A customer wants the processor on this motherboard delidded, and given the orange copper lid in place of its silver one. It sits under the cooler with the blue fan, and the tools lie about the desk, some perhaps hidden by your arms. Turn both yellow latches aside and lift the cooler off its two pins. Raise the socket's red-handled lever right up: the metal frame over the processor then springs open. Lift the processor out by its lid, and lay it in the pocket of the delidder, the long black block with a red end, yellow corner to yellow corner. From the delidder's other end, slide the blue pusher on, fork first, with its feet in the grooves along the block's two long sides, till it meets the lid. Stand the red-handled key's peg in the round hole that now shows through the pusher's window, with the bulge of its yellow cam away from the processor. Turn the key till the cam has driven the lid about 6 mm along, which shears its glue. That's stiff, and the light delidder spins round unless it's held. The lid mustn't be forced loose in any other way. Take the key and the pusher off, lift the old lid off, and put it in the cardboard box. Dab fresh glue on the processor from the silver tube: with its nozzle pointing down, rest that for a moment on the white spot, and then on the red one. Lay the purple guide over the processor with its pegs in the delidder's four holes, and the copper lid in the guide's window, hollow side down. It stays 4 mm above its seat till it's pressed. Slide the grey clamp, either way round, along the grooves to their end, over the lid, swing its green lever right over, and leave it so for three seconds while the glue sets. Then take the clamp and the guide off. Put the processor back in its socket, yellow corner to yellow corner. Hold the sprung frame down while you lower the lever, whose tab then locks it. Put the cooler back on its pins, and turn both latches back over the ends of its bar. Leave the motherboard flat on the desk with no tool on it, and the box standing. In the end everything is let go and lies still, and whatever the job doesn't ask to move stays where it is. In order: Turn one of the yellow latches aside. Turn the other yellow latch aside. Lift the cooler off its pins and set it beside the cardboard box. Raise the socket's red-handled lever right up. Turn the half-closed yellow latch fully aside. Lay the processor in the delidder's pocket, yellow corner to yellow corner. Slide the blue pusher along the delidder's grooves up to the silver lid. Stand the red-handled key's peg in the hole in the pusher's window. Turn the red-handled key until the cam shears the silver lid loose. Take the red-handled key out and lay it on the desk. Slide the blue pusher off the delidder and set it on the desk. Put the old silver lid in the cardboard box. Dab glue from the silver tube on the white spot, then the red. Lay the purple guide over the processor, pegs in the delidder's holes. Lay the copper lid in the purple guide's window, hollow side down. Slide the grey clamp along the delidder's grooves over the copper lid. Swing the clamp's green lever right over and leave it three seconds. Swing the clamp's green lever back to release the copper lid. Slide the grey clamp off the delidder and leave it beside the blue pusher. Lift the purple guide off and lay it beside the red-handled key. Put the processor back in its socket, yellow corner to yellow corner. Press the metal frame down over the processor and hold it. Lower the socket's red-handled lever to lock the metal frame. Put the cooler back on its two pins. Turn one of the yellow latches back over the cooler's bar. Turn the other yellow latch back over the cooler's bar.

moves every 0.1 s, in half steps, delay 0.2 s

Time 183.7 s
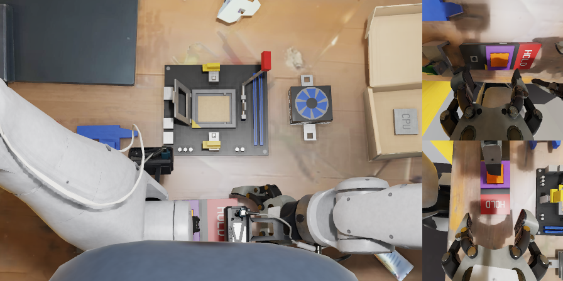C581 R510748254434575497497501600099e602640249 L481743253500600506600500503083e439617275

R561488506504500469460 L506508499
R533496502501500482467
R508498501499500496486
R500500500500498500495
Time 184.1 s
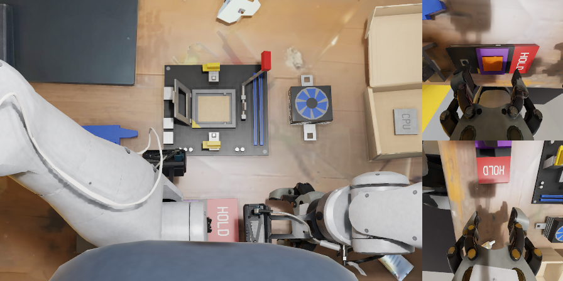C581 R527745255457590498498501600063e605628247 L484747253500600506600499503083e442622275

hold
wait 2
L498518502
L496538503
L494538501
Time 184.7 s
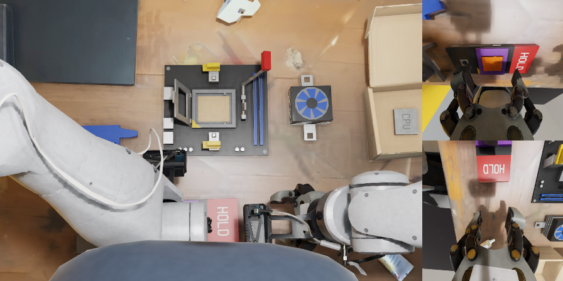C581 R527745255458591498497501600054e605627247 L485748253501600506600499503083e443623275

L496530499
L500516498
L499506496
L500502498502502500492
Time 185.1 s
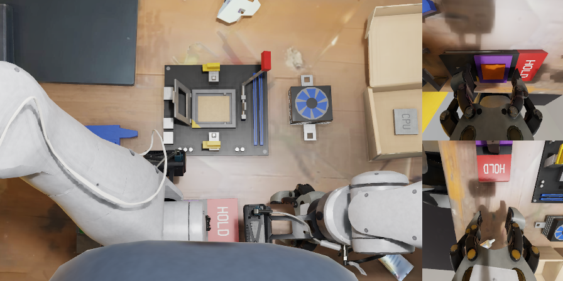C581 R527745255458591498497501600054e605627247 L484754254500600506600499503083e444627275

L500500500502502500492
L500500498500500500484
L500500498498500500484
L502500500500500500484
